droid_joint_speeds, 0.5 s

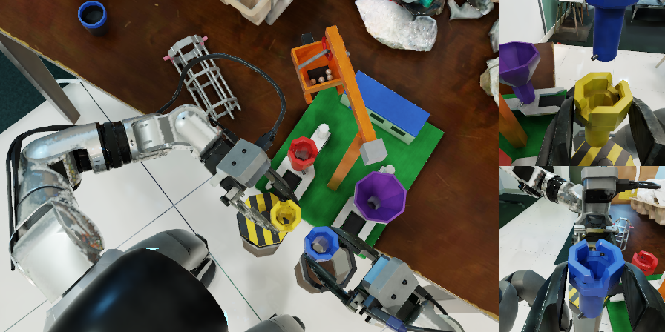R joints -33 -82 51 -9 72 -23 62, 208 -71 198, -1 100 -10, 100 1 -2, 40. L joints -23 43 -33 -4 -37 -2 -57, 216 -3 129, 0 -99 -17, -100 0 2, 40. Camera 82 -61 987, 18 16 -97, 66 -75 0

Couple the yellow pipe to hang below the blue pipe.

[-0.09, 0.09, 0.03, -0.25, -0.13, 0.16, -0.32, 1.00, -0.07, -0.15, -0.13, -0.10, 0.10, 0.14, 0.20, 1.00]
